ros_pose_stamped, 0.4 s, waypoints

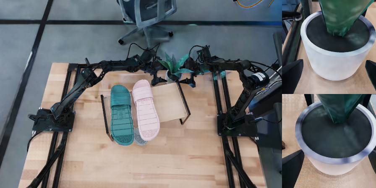R 288 -206 54, 2 77 -64, 100 -4 -2, 80. L 294 -118 49, -5 -86 -52, -100 5 1, 79. Camera -298 13 1031, 42 1 -91, 3 -100 0
right_pose: {position: {x: 0.2875, y: -0.2063, z: 0.0543}, orientation: {x: -0.656, y: -0.623, z: -0.302, w: 0.301}}
right_gripper: {position: 0.0798}
left_pose: {position: {x: 0.2944, y: -0.1175, z: 0.0490}, orientation: {x: 0.602, y: -0.629, z: 0.337, w: 0.359}}
left_gripper: {position: 0.0790}

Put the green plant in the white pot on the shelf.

right_pose: {position: {x: 0.2874, y: -0.2053, z: 0.0541}, orientation: {x: -0.656, y: -0.622, z: -0.303, w: 0.300}}
left_pose: {position: {x: 0.2941, y: -0.1223, z: 0.0504}, orientation: {x: 0.604, y: -0.625, z: 0.338, w: 0.360}}
left_gripper: {position: 0.0798}
